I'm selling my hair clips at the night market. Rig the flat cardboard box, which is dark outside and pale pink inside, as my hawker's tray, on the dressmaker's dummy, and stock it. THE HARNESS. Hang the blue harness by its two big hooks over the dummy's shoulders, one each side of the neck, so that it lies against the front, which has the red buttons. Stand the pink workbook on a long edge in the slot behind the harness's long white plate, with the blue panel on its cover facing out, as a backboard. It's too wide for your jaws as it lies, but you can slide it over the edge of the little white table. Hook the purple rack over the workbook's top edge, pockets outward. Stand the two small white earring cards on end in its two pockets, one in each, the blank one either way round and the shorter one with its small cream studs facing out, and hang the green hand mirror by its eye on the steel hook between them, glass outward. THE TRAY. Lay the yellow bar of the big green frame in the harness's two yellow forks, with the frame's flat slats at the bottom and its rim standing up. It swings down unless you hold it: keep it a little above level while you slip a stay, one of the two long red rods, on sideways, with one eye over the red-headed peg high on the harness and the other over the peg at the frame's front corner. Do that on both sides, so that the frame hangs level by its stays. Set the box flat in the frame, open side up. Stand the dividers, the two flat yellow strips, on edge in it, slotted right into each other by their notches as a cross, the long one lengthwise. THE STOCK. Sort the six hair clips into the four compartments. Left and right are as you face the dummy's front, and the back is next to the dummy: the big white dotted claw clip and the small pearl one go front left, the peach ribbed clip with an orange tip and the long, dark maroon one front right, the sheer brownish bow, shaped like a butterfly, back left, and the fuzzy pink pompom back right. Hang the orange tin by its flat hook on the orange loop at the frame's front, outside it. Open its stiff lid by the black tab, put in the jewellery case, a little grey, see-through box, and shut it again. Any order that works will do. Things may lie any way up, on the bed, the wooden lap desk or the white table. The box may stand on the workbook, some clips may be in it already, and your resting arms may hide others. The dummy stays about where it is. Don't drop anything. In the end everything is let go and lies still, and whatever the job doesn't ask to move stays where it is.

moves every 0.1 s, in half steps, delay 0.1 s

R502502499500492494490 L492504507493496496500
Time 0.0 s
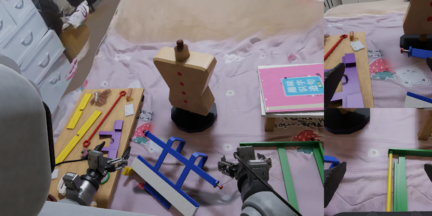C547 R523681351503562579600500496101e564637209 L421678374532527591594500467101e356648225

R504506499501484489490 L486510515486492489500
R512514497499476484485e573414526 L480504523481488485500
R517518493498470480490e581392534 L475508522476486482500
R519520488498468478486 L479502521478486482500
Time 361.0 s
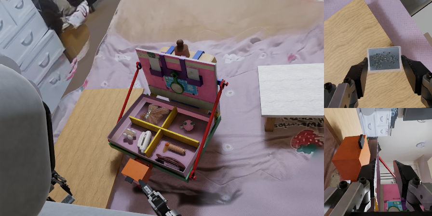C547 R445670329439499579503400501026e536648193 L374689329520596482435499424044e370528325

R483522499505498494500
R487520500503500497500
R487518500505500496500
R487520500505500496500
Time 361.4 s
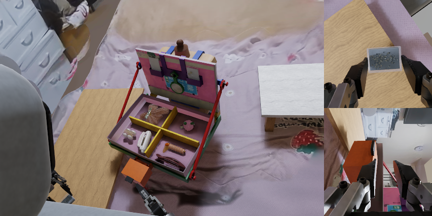C547 R442674329438498579499400497026e535650195 L374689329520596482435499424044e370528325

R492514500503500497500
R492512500503498497500
R492512500503498497500
R492512500503500497500
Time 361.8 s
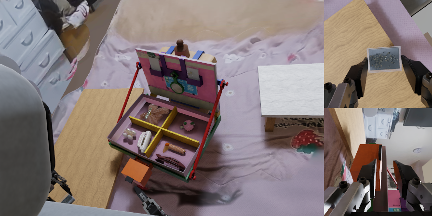C547 R441676329438497578497400494026e534651196 L374689329520596482435499424044e370528325

R492508500
R496504499
hold
hold
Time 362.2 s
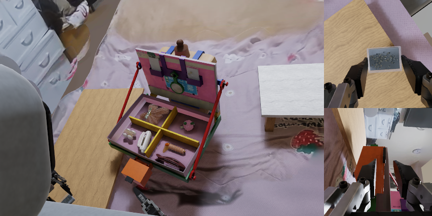C547 R439678329438497579496400493026e533652197 L374689329520596482435499424044e370528325

hold
R490498515
R478498532501500502500
R475496535
R477498530
R479498527
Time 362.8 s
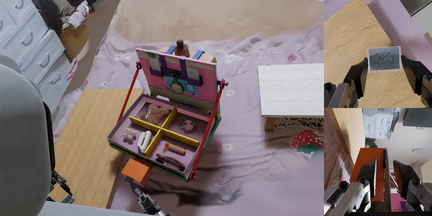C547 R435677335438497579497400493026e529657201 L374689329520596482435499424044e370528325

R477498528
R486500517501498502474
R495500506501498502474
R500502500500500500484
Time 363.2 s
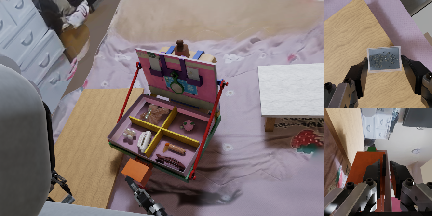C547 R433677338438496578498400493010e526660204 L374689329520596482435499424044e370528325

hold
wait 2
R501494502493500504496
R501490502484500509496
R502484501477500513496
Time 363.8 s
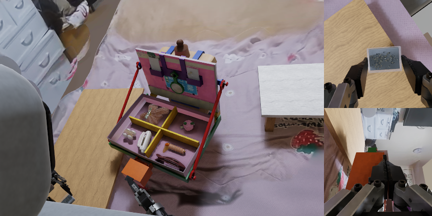C547 R432676339438498578501400498005e526660203 L374689329520596482435499424044e370528325

R502480501472500517496
R505480503470498519496e501498498
R506478505470498519496e503500503
R506480507470498517496
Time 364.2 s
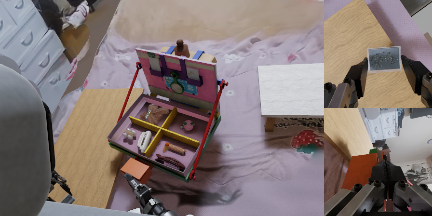C547 R433673339437505578514403518005e524659202 L374689329520596482435499424044e370528325

R507480508470500517496
R507480508470500517496
R507480510470500517496e504510520
R510482512470500517496e512512528
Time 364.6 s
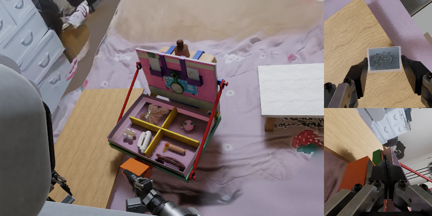C547 R434669340436514575527412540005e522660203 L374689329520596482435499424044e370528325

R510482512472498517496
R510484512472498517496
R511484516470500517496
R511484517470500517496e508518541
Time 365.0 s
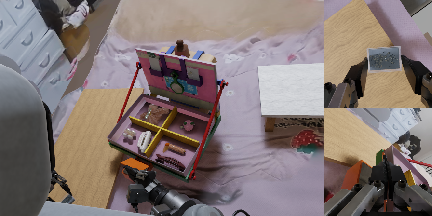C547 R435665342432522570538428559005e523663209 L374689329520596482435499424044e370528325

R511486517470498517496e518518547
R511488517472498517496
R512488519472500517496
R512490519470500517496e510514547
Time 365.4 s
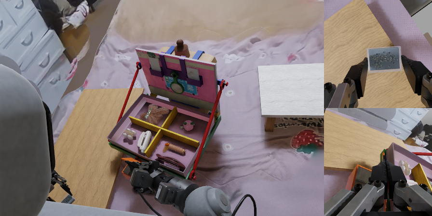C547 R437663345428528564546450573005e523667217 L374689329520596482435499424044e370528325

R514490521470500517496e520512553
R514494521472498517496
R513494521472498519496
R513496523472500519496
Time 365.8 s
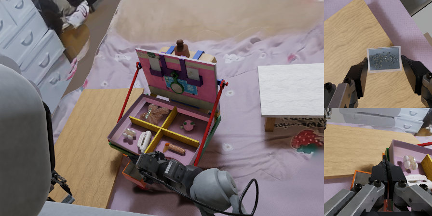C547 R439661348424532556550475583005e524670226 L374689329520596482435499424044e370528325

R513496521474500516496e514506542
R511498516482500510496e526500532
R508500514486500508496
R508500514483500511496
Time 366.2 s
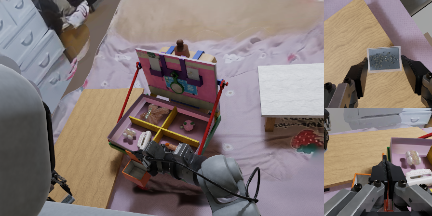C547 R441661351420533550552495585005e525671233 L374689329520596482435499424044e370528325

R508500512483500511496e514500525
R508500512484500509496e522498525
R505502511486498508496
R504500507493500504496
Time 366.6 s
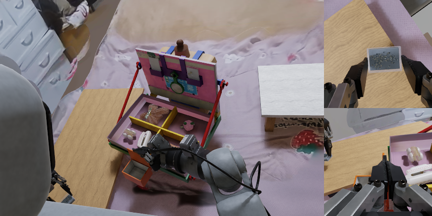C547 R442661354417532545551511585005e527671237 L374689329520596482435499424044e370528325

R504500505
R501500504
R501500504
R503500503
R503500503
R503500503
R503500503
R503500503
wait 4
L514474504500490500490
L527446507500480500490
